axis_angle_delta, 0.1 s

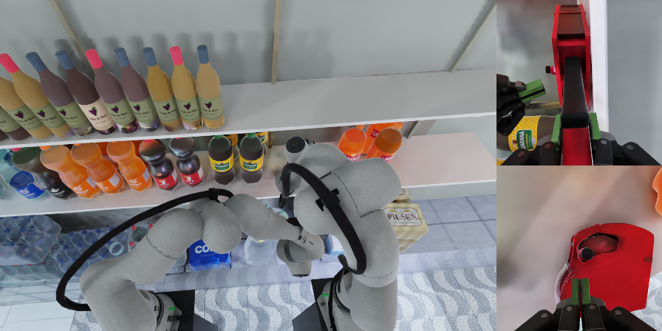R 529 -289 87, 25 -25 -94, -41 -90 13, 0. L 426 -269 22, 98 -18 -2, -2 1 -100, 25. Camera -126 -9 1116, 57 -3 -82, -8 -100 -2

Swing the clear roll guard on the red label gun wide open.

right position: 0.2 0.1 -0.2; rotation: -0.93 -0.33 -0.16 0.5
left position: 0.3 0.1 0.6; rotation: -0.33 -0.91 0.25 0.9; gripper: 0.0
